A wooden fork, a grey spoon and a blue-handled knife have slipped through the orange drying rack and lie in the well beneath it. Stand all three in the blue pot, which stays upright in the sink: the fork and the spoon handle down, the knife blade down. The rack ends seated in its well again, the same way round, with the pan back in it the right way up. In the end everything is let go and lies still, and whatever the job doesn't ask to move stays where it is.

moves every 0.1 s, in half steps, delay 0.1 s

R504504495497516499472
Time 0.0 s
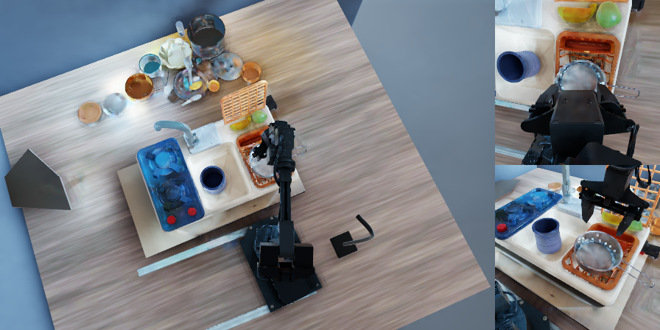C575 R509744324481598505414486451056

R505512489493532497472
R505512489492538496483
R502514489491538497500
R502512489493536497500
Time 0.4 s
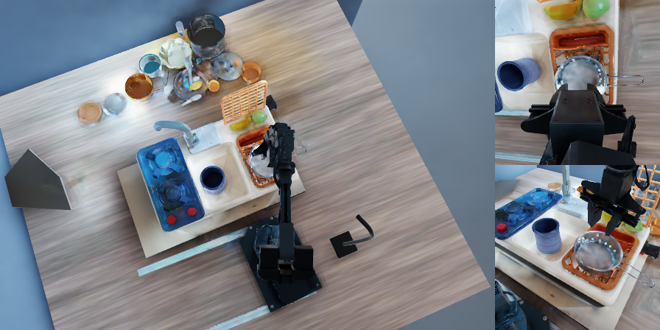C575 R510745322484599504404485476029

R503512491493536497500
R507514488492538498500
R509514489492538498500
R508514490492536498500
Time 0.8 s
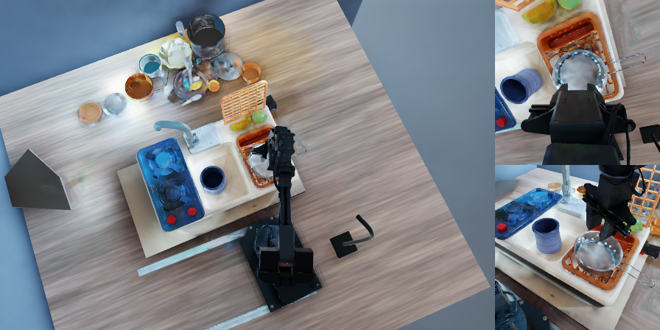C575 R510747320486599503401486503029

R508514490492538498500
R505514489491538501500
R505514489491538501500
R502514489491538501500
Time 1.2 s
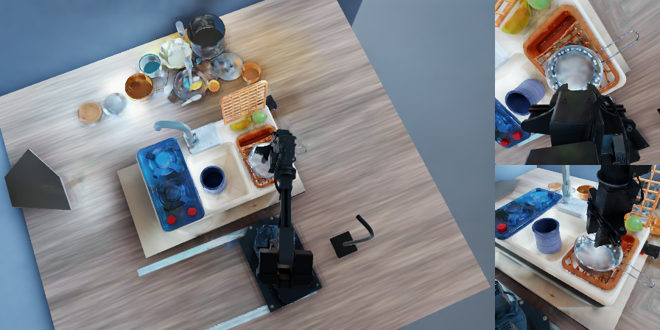C575 R512749318486599501406487531029

R501514490492538503500
R502512489494538502500
R502512489493538504500
R502512489493538504500
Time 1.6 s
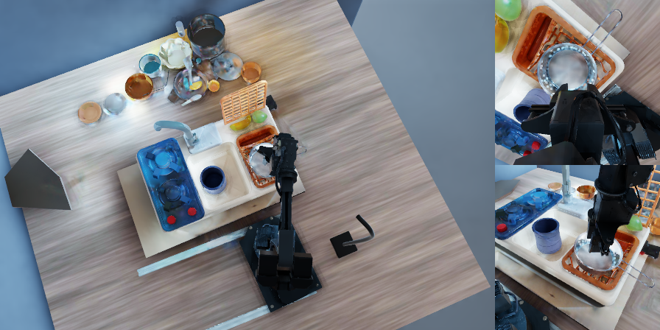C575 R513750315485599500418488556029

R502514492493540504500
R501514490494540506500
R502514489493538507500
R504512488493538507500
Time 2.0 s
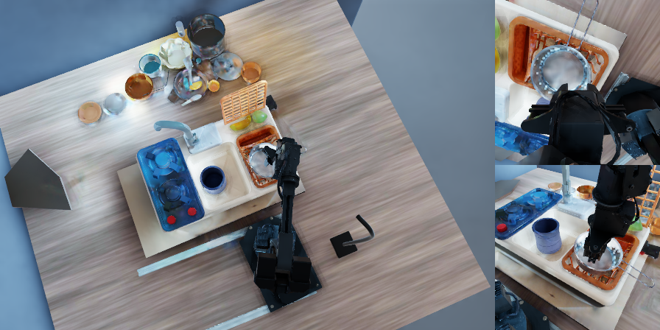C575 R514752313482598500437488577029

R502514489494540506500
R502514489496540508500
R502512489496538508500
R501510494498524504500
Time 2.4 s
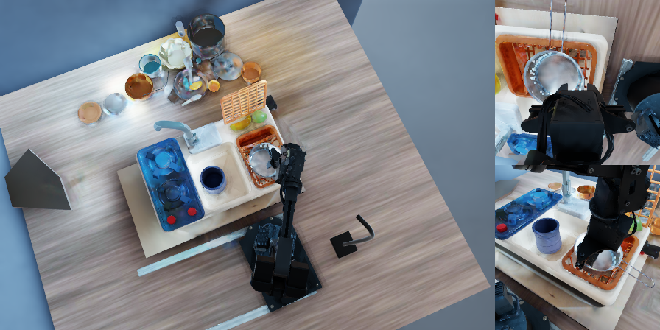C575 R514754311478597502461489592029

R499506498499508503500
R499504498
R499506498
R499506498
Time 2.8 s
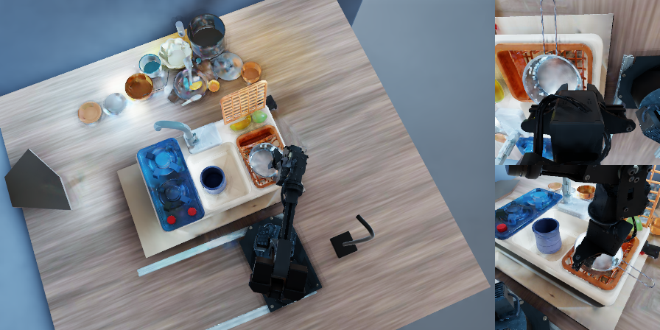C575 R515754311477597503464488593029

R497506499
R497504499
hold
hold
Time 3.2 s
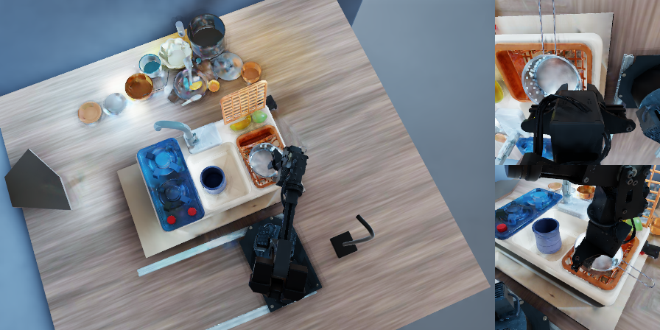C575 R514754311477597503465489593029

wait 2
R496518498498498497500
R495536496496500493500
R494538494494500494500
R494532494495496496500
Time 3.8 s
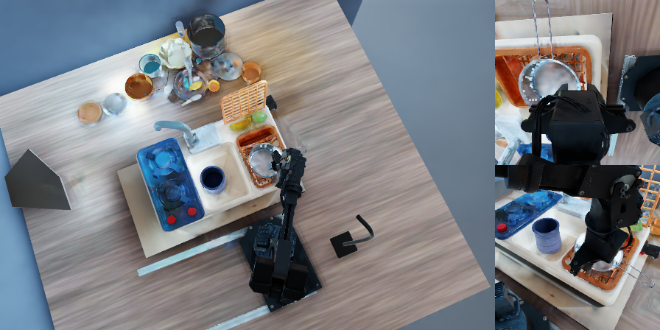C575 R514758311478598504468489594029

R497518495498496497471
R501508497499498498471
R500502500499498498485
hold
